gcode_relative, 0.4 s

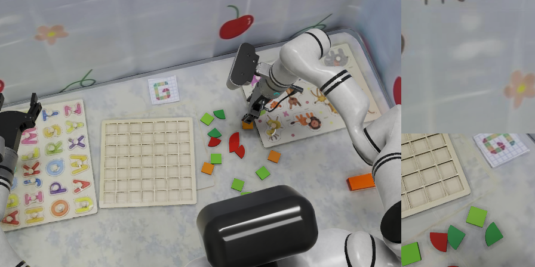R 429 -165 59, 14 22 -97, 84 -54 0, 48. L 513 327 221, 93 -26 -27, -27 -96 -1, 64. Camera -47 97 1212, 36 -11 -93, -28 -96 0

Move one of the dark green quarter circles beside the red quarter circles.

T1 G91 G1 X-3.4 Y5.2 Z-5.3 A0.0 B0.0 C0.0 S47.8
